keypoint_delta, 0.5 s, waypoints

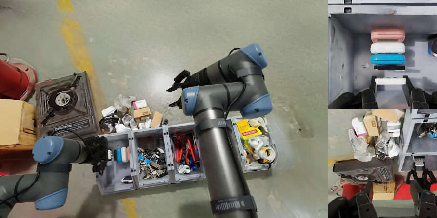R 26 619 269, -72 68 -10, 14 0 -99, 54. L -241 810 82, 29 96 4, 15 0 -99, 38. Camera 912, 0 94 34, 100 0 0

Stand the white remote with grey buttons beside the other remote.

R500500500499500504500500496 L504527500495500538506500463
